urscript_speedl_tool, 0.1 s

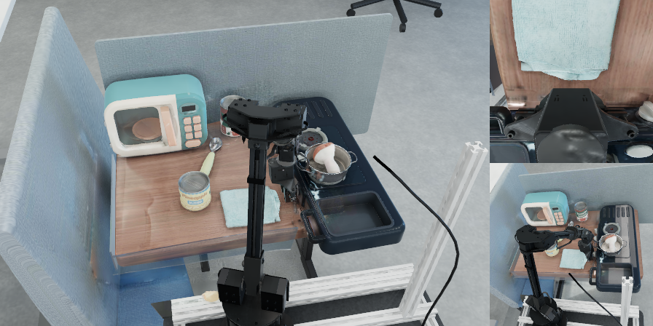R 92 738 714, 8 100 2, -20 -1 98, 23. Camera 763, 0 67 74, 100 0 0

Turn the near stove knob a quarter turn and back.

speedl(in_tool([0.008, 0.015, 0.000, -0.02, -0.01, -0.03]), a=5)
rq_move(183)
